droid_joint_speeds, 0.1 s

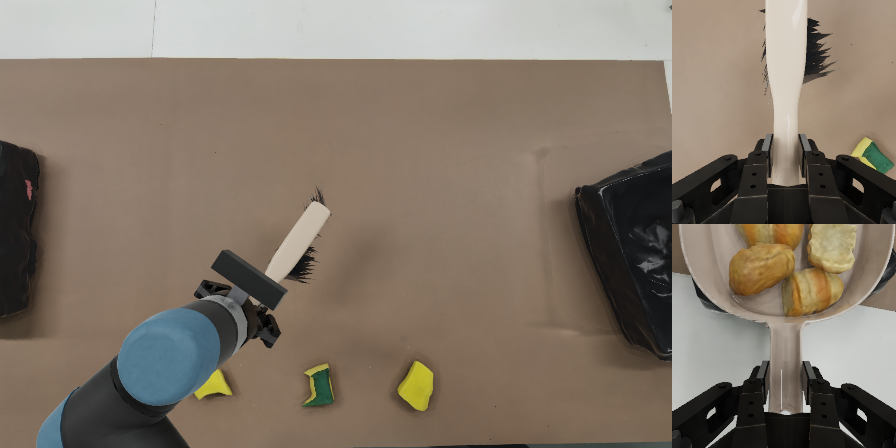R joints -236 -44 42 -71 -82 -156, 543 -906 216, -5 33 -94, 99 16 1, 28. L joints -230 -89 115 -124 -88 -15, 428 117 198, 12 -9 -99, -57 -82 0, 21. Camera 449 2 874, 15 -2 -99, -2 -100 2

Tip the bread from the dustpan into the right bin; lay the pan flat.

[0.00, 0.00, 0.00, 0.00, 0.00, 0.00, 1.00, 0.00, 0.00, 0.00, 0.00, 0.00, 0.00, 1.00]
